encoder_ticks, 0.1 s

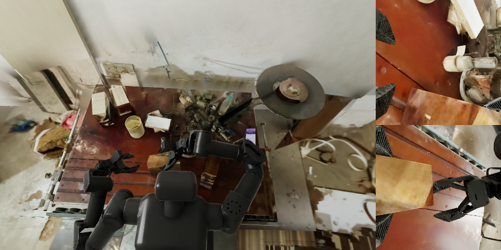R joints -74 -33 74 -123 -59 53 29, 299 129 159, -18 70 -70, 97 23 -2, 79. L joints 31 30 31 -142 -2 46 -71, 323 280 73, 45 -56 -69, -79 -61 -2, 66. Camera -81 -49 1307, 49 2 -87, 5 -100 1
1202,1674,2890,651,1380,2654,2374,79,2395,2384,2397,430,2023,2572,1237,66

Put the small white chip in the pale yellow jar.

1202,1641,2873,614,1359,2645,2356,37,2401,2393,2377,424,2019,2564,1235,61
